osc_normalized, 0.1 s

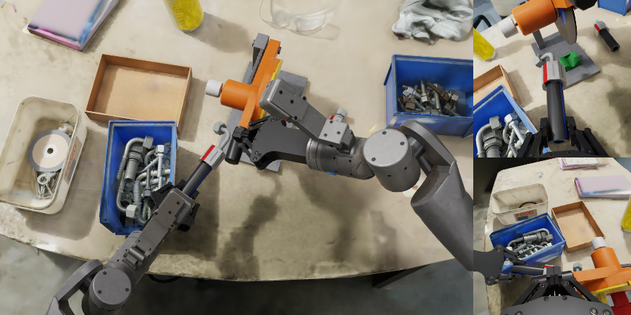R 449 7 289, 36 79 -50, 91 -41 0, 0. L 402 99 134, 78 -42 -47, -57 -79 -23, 25. Camera 118 9 1100, 34 0 -94, 0 -100 0

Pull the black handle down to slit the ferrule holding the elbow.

[0.000, 0.003, 0.004, 0.003, -0.003, 0.001, 1.00, 0.032, -0.097, -0.084, 0.160, -0.073, 0.051, 1.00]
